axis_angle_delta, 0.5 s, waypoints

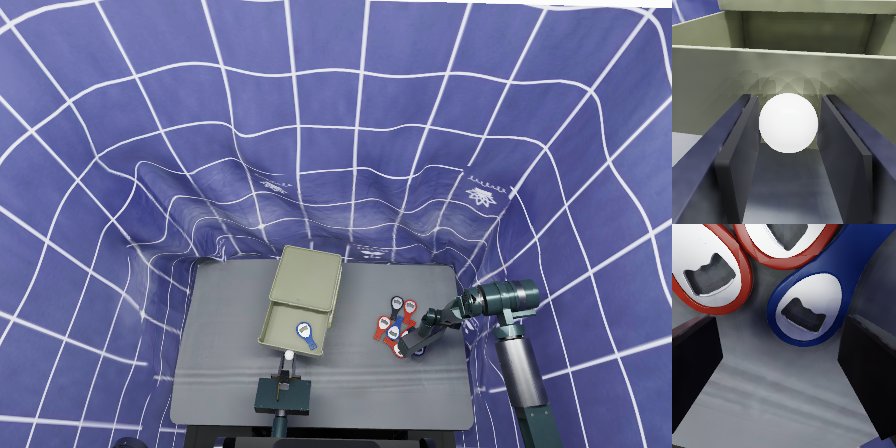R 360 -295 43, -12 -4 -99, 50 -87 -2, 59. L 293 128 179, 97 -3 -25, -3 -100 0, 27. Camera 74 -3 1414, 49 0 -87, 2 -100 1

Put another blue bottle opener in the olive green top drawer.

right position: 0.4 -1.7 -0.3; rotation: -0.74 -0.67 -0.05 1.1; gripper: 5.8
left position: 0.0 0.0 0.0; rotation: -0.88 -0.02 0.47 0.1; gripper: 0.0
